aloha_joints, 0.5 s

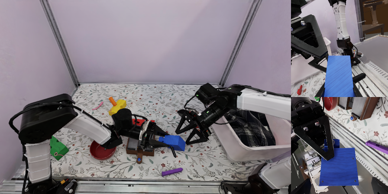R joints 34 82 61 -58 -58 26, 135 -129 195, -38 76 -52, 5 -55 -84, 93. L joints -59 112 48 65 48 13, 127 -66 181, -31 -95 2, -92 29 -25, 36. Camera -172 9 649, 77 2 -64, 2 -100 -1
[-1.024, 1.951, 0.833, 1.133, 0.834, 0.235, 0.38, 0.601, 1.427, 1.062, -1.007, -1.016, 0.455, 0.99]

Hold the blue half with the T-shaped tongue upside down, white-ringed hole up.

[-1.024, 1.951, 0.835, 1.131, 0.834, 0.235, 0.00, 0.674, 1.425, 1.019, -0.852, -0.995, 0.588, 1.00]
